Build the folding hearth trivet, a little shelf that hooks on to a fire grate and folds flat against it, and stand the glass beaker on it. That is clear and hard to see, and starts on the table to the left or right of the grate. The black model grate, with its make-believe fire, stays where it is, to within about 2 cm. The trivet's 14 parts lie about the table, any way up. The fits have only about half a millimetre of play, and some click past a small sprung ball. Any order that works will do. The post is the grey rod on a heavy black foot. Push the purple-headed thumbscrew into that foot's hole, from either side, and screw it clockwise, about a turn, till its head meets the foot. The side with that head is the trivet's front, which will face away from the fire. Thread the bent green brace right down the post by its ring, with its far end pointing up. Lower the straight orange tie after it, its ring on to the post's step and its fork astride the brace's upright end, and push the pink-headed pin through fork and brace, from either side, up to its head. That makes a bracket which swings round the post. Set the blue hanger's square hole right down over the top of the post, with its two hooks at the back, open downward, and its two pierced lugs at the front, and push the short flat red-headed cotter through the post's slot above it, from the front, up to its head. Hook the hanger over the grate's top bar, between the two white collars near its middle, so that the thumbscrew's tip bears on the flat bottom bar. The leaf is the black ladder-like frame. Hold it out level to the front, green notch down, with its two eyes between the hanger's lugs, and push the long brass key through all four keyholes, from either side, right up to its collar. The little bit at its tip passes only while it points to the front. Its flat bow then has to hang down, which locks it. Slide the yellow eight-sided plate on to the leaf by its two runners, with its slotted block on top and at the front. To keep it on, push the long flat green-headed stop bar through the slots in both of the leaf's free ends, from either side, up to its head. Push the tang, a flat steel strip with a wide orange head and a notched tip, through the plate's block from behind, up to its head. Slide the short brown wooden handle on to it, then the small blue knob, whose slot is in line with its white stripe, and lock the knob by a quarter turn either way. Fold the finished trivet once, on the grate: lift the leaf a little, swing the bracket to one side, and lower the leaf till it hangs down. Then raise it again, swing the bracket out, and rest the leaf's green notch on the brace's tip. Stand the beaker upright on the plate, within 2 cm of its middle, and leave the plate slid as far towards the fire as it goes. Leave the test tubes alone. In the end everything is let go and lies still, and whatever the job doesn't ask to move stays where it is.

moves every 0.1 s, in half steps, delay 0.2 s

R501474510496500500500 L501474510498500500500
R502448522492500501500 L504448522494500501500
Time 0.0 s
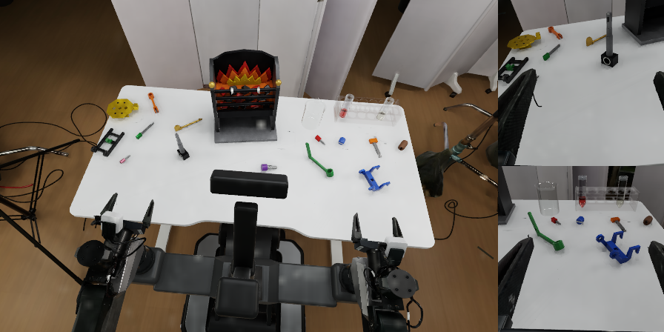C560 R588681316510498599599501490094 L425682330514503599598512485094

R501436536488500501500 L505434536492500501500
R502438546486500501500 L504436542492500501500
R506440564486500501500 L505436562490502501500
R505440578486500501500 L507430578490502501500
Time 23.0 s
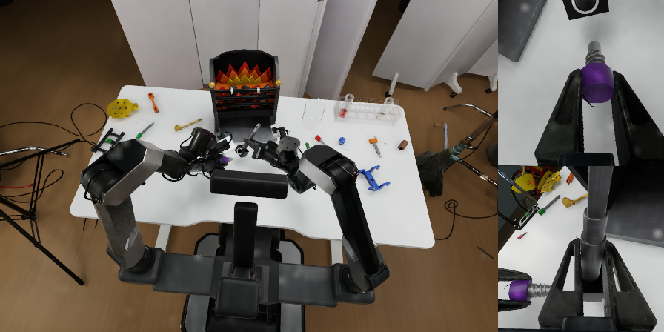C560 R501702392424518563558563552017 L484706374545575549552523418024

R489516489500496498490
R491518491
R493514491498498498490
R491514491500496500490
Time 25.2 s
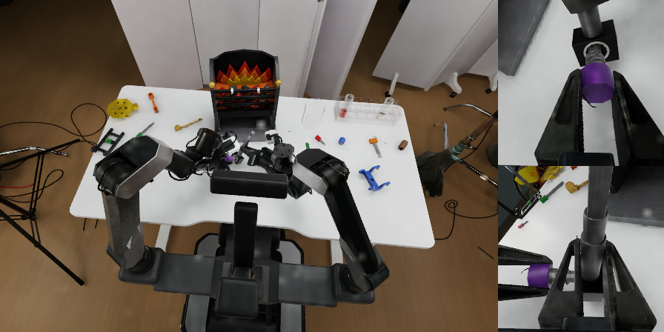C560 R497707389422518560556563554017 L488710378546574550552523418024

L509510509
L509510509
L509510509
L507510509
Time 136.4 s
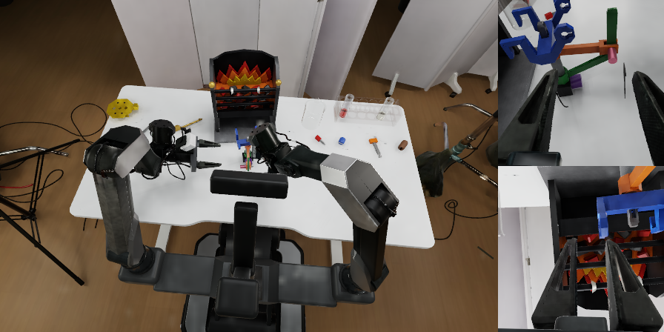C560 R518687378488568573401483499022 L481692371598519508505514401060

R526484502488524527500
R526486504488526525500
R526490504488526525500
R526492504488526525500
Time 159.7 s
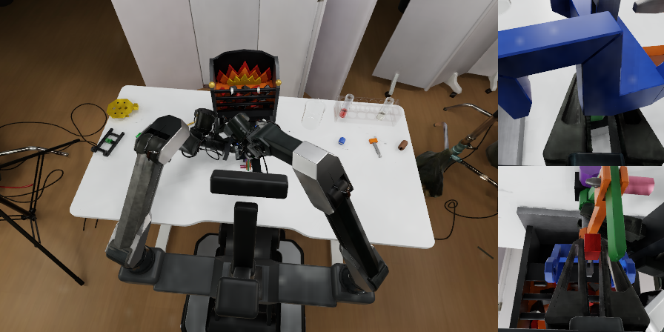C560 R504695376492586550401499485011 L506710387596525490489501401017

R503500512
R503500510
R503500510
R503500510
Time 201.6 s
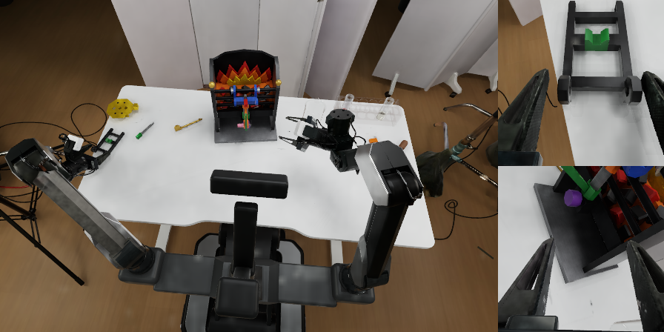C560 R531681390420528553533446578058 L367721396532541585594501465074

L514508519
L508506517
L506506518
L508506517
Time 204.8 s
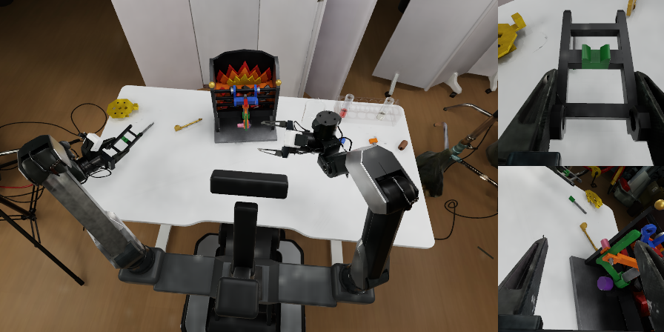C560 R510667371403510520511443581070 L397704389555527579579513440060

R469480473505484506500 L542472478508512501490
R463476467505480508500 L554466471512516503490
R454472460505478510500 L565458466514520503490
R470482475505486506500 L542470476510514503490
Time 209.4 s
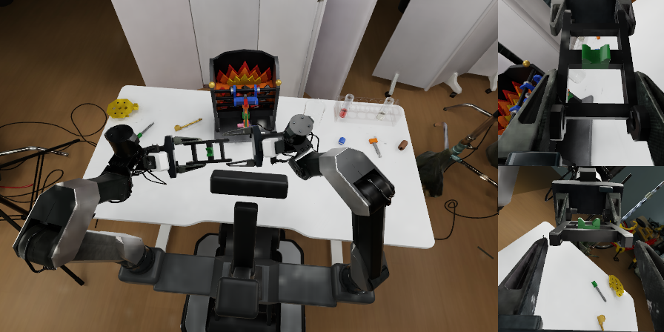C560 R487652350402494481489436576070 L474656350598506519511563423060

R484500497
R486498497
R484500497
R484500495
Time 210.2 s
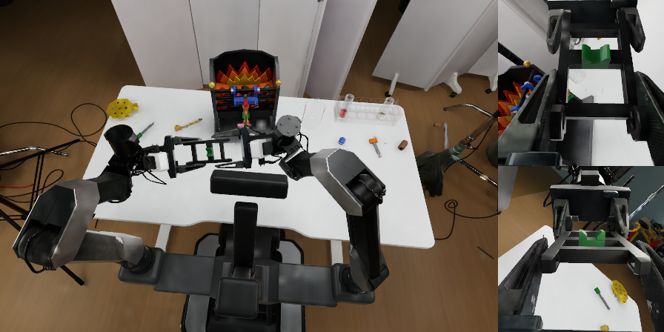C560 R481653349402494480488437576070 L474655350598506519511564424060

R500500502500500500460
R500500500500500500460
R500500500500502500460
R500500500500500500460
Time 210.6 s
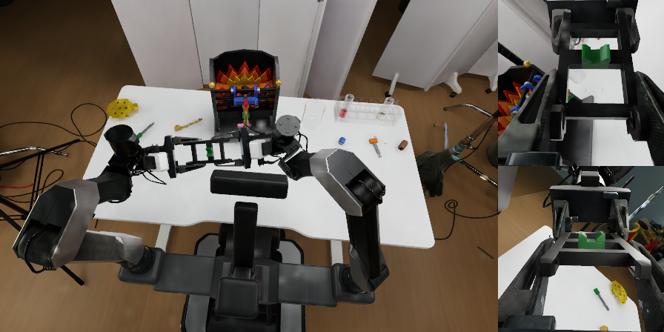C560 R481653349402494480489436576060 L474655350598506519511564424060

hold
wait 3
L500500500500500500517
L500498500500500500517
L484498497500500500515
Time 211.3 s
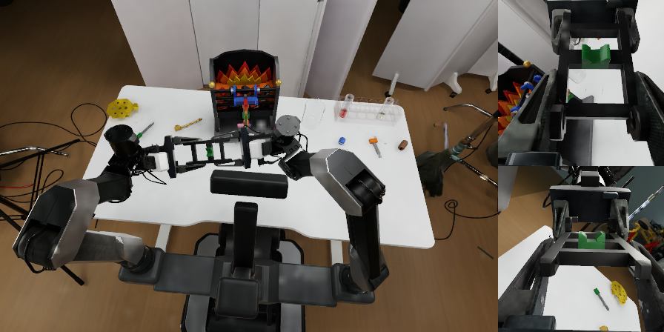C560 R481653349402494480489436576060 L474655350598506519511564424061

L469498493
R529500509502502500490 L461498495
R556500519504504500490 L464496497
R554500521502506500490 L474498500
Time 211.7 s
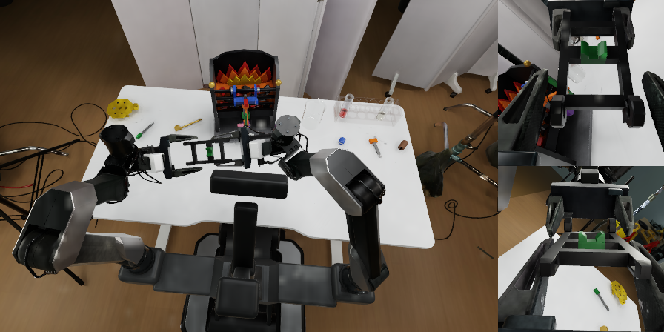C560 R481653349402494480488436576060 L470655349598506518510564424076

R527488538512518501490 L488498501
R507486554520528500490 L496500500
R487490557522530498490
R474490550524530496490
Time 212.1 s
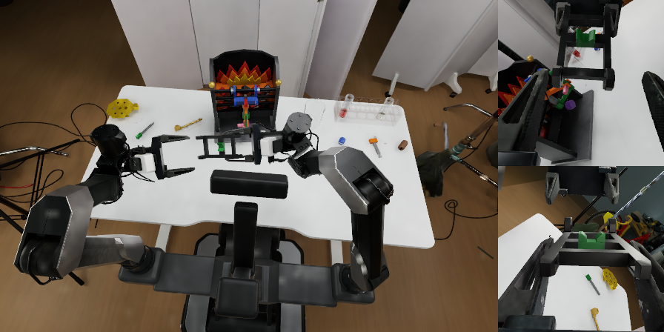C560 R487654356400496491496431572060 L467655349598506519511564424076

R470494545523528492490
R467496537523524490490
R473496537525524486490
R477498534525524484490
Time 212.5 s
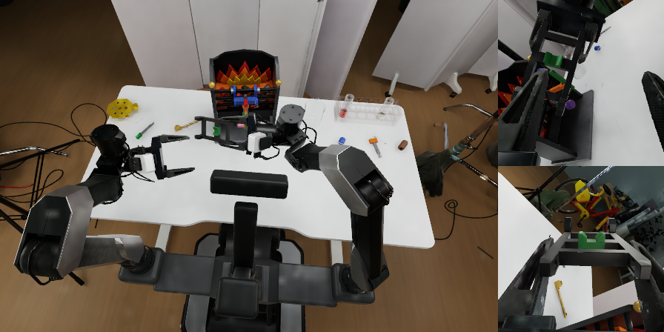C560 R482652368401502515507418556060 L467655349598506519511564424076

R481498532522522482490
R483498530522522482490
R486500527524520480490
R488502521524518478490
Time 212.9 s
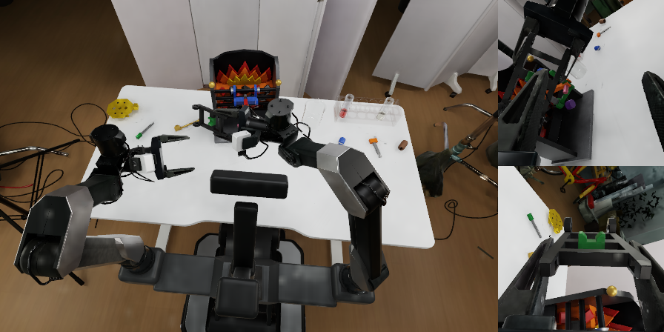C560 R479653374405510531504410543060 L467655349598506519511564424076

R492502521522518476490
R494500519522516474490
R495500514522514474490
R499500514520514474490
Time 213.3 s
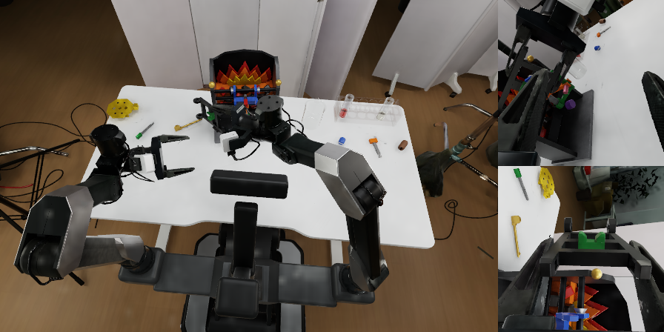C560 R478655379414520546492404527060 L467655349598506519511564424076

R501500510520512472490
R503500510519512470490
R505498508519510470490
R507498505519510470490
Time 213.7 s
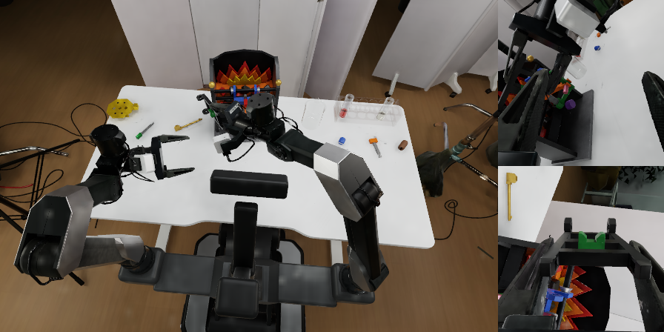C560 R479656383425530558474405515060 L467655349598506519511564424076

R510498503519510470490
R510496501517508468490
R512496501515506467490
R514494501517506468490
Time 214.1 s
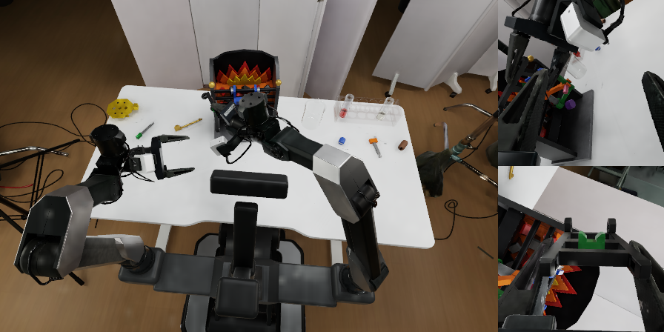C560 R482656384437538568453412506060 L467655349598506519511564424076

R516494499517506468490
R518494494515506467490
R518490494513504465490
R518490494513504465490
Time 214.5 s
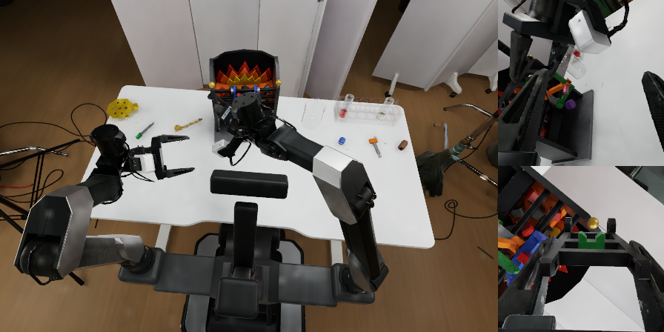C560 R486656384452544576433426499060 L467655349598506519511564424076

R520488494513504467490
R519490492513502467490
R521486490513502465490
R523486490513502465490
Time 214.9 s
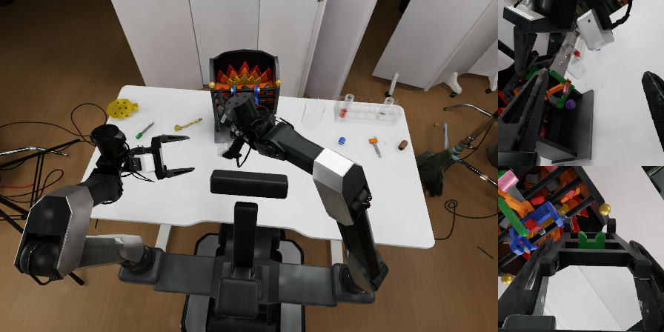C560 R491655383466547581416446496060 L467655349598506519511564424076

R523486490511502465490
R525486490509502465490
R523484492509502465490
R524484496511502465490
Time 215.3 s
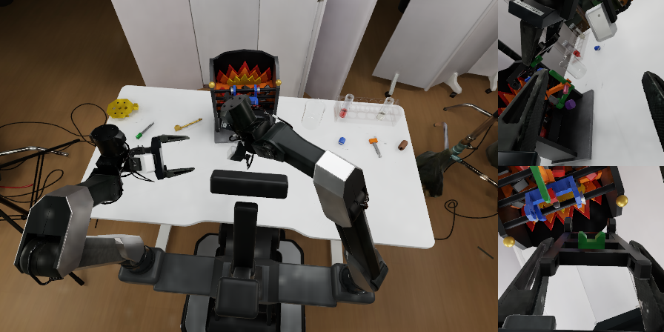C560 R496653381480548586404471494060 L467655349598506519511564424076

R519496514509502469490
R517506529506502475490
R515512535502502482490
R515510529501504488490
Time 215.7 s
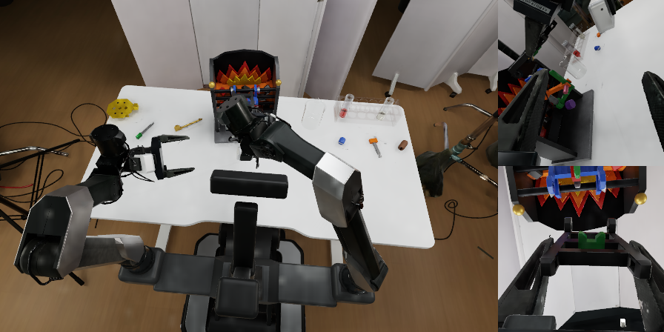C560 R500652383491546589400493494060 L467655349598506519511564424076

R510510519501502494490
R503510514
R505516512
R505514512
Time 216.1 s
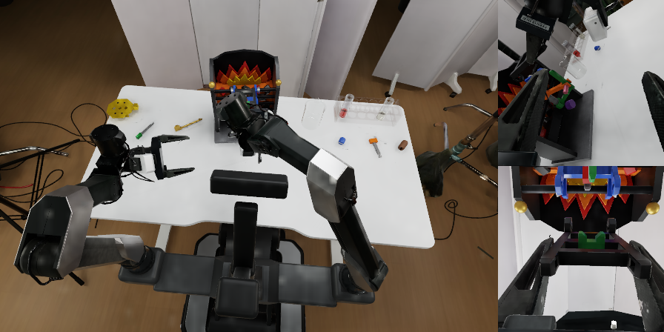C560 R501655387495546589400500495060 L467655349598506519511564424076

R505514510
R505510510
R505510508
R505504506
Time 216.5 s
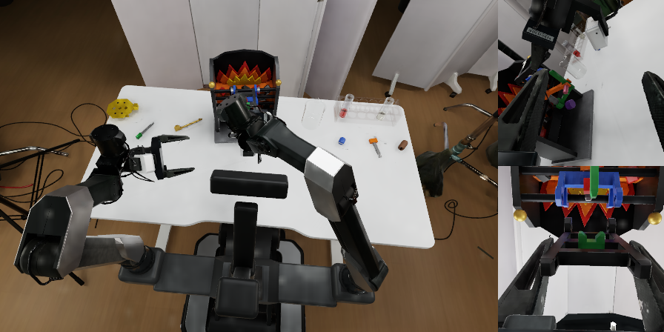C560 R501658389496546589400500495060 L467655349598506519511564424076

R504498502
R504496502
R504496502
R504496502
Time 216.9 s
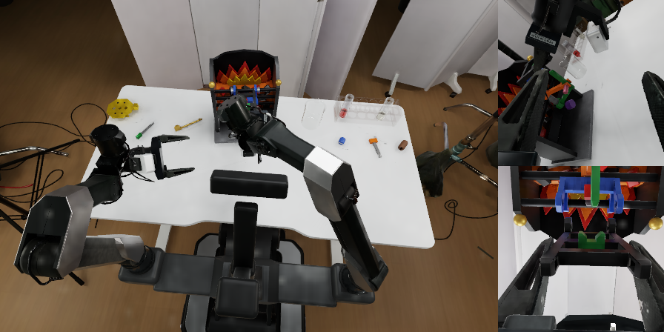C560 R502659389496546589400500495060 L467655349598506519511564424076

R504496502
R502496502
hold
hold
hold
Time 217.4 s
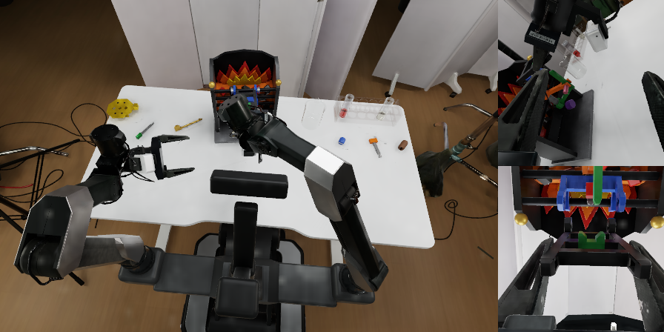C560 R502658390496546589400500495060 L467655349598506519511564424076

R500506496504500500490
R497510490
R499508490
R497504492
R498502496
R498506496
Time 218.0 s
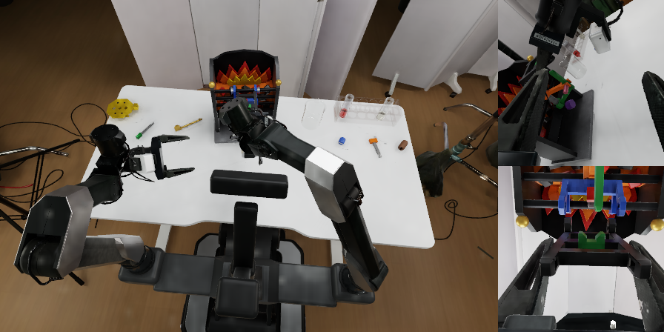C560 R502660389496544589400500495060 L467655349598506519511564424076

R498508498
R498510496
R498512496
R498510496
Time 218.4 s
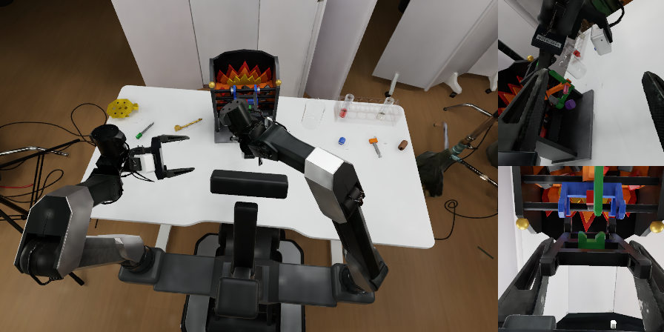C560 R502661389495544590400500495060 L467655349598506519511564424076

R498508498
R500504498
R500504498
hold
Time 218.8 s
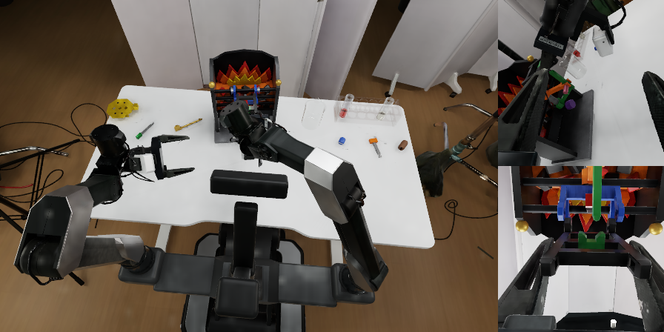C560 R502662389495544590400500495060 L467655349598506519511564424076

hold
hold
R500506498
R500512498500500502490
R500514498
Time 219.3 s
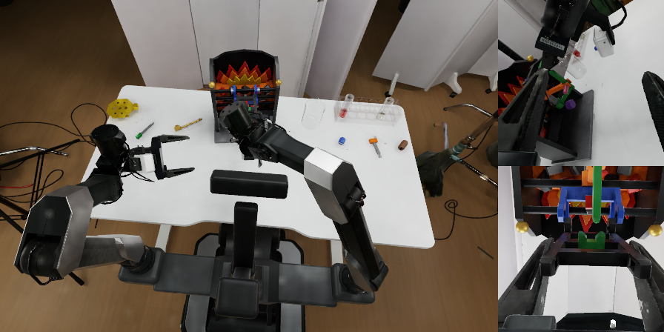C560 R502662389496544590400500495060 L467655349598506519511564424076

R500514498
R500514498
R500508498
R500502498
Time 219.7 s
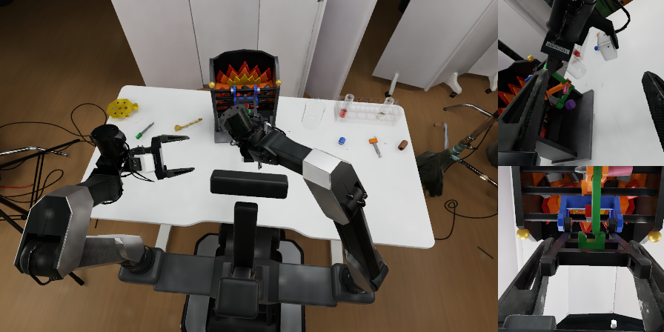C560 R502665388495544590400500495060 L467655349598506519511564424076

hold
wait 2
L490520519494496501494
L479540540488492501494
L473554555482490502486
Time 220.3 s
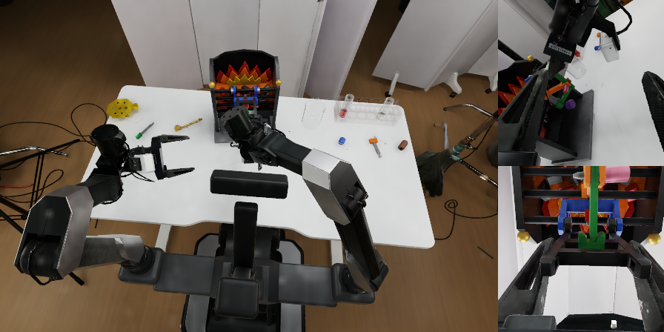C560 R502666388495544590400499495060 L466655349598506519511564424074

L471556557480490500489
L473550555482488500494
L473550555482488502490
L473552553482488502490
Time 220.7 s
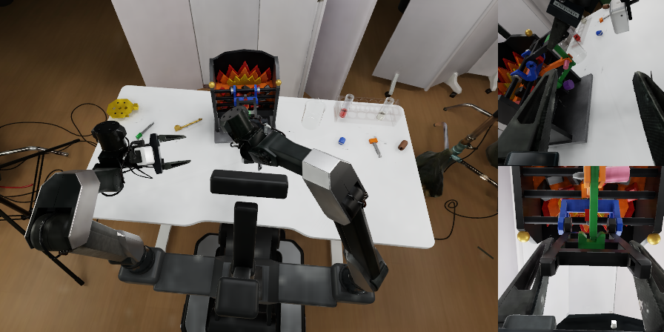C560 R502666388495544590400499495060 L461664359596509525516556419060

L471552555482488502494
L471554555482488502489
L471552557482488502490
L471552555482488502494
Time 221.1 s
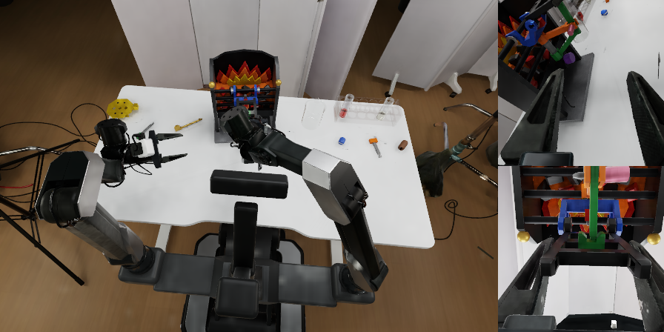C560 R502666388495544590400499495060 L455675370594513531522546414044

L471552555482488502489
L471554555482488502490
L471552555482488502495
L471554555482488500490
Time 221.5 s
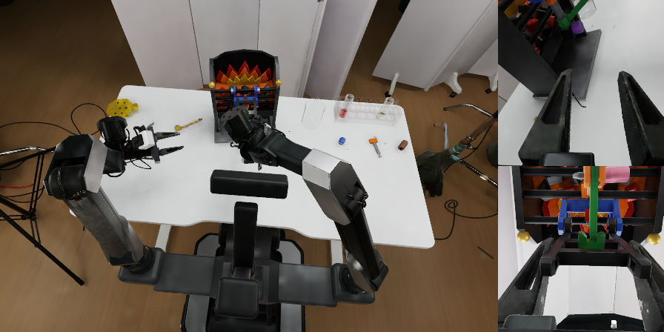C560 R502666388495544590400499495060 L450683379592517536528537411032

L471552555482488500490
L473554553482490502495
L473552553482490502500
L471552553484488501500
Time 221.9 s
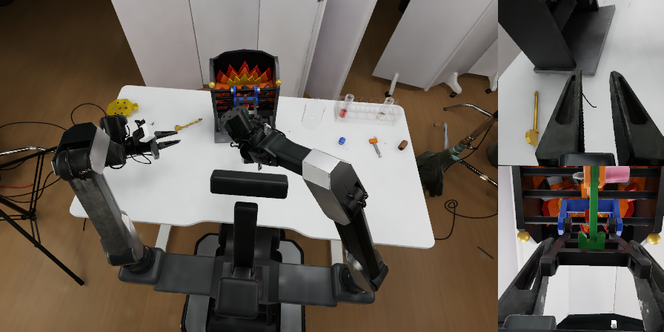C560 R502666388495544590400499495060 L445693391589522540534526410023

L471552553484488501500
L471554553482488500500
L471554553482488500500
L472554551484490501500
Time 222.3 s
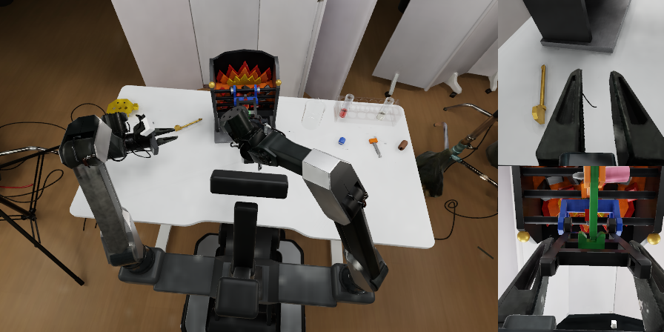C560 R502666388495544590400499495060 L440701399586526544540518410023

L472552551484490501500
L474548546484490501500
L477542540486492501500
L483534532488492501500
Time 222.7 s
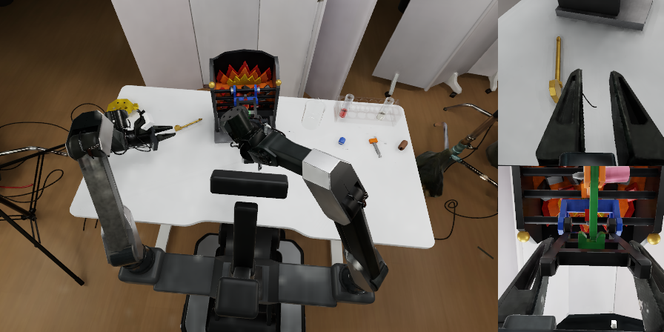C560 R502666388495544590400499495060 L434711410582532547547508412023

L490522521494494501500
L491518515494496501500
L489518517494496501500
L489518517494496501500
